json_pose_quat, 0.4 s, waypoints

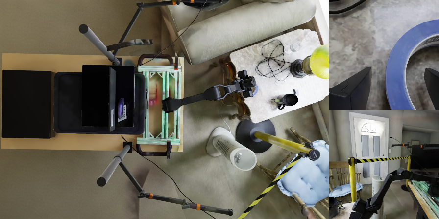R 572 173 21, 60 18 -78, 28 -96 -1, 47. Camera -54 10 1998, 2 -2 -100, 100 2 2
{"arm": {"position": [0.572, 0.173, 0.021], "rotation": [0.051, -0.934, -0.134, -0.328], "gripper": 0.047}}

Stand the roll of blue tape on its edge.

{"arm": {"position": [0.575, 0.174, 0.017], "rotation": [0.052, -0.934, -0.136, -0.327]}}
